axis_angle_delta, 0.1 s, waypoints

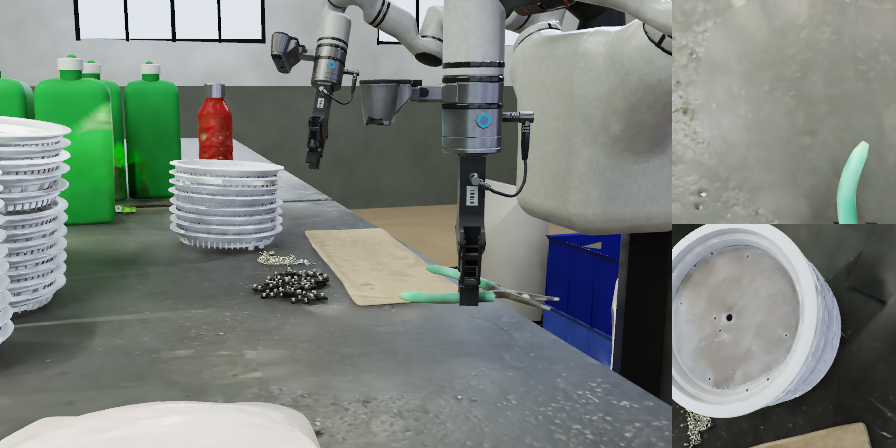R 327 -363 134, 23 30 -92, -32 -87 -37, 30. L 300 269 58, -1 0 -100, -34 -94 1, 16. Camera 590 927 253, -23 -96 -18, -97 23 0

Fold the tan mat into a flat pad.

right position: -4.1 1.3 -6.2; rotation: -0.71 0.37 0.60 21.7; gripper: 3.5
left position: 0.0 0.0 0.0; rotation: 0.16 0.31 -0.94 0.1; gripper: 0.0
